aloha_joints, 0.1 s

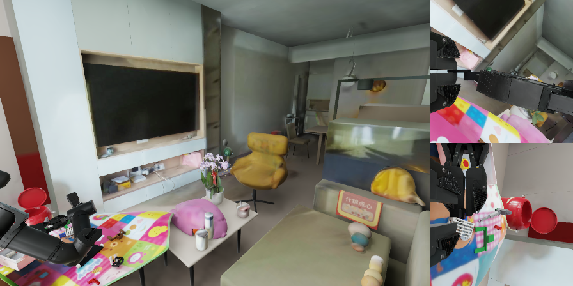R joints -42 -37 53 -117 -39 41 28, 404 101 242, 12 87 -48, 99 -14 0, 27. L joints 14 50 -43 -131 -14 25 43, 401 148 215, 99 -15 1, -10 -68 -73, 4. Camera -243 -1218 1021, 89 39 -24, 41 -91 0
[0.237, 0.877, -0.747, -2.288, -0.248, 0.443, 0.751, 0.05, -0.732, -0.638, 0.921, -2.044, -0.683, 0.723, 0.481, 0.32]

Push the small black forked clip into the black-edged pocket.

[0.237, 0.877, -0.747, -2.288, -0.248, 0.443, 0.751, 0.00, -0.734, -0.624, 0.930, -2.033, -0.673, 0.720, 0.476, 0.31]
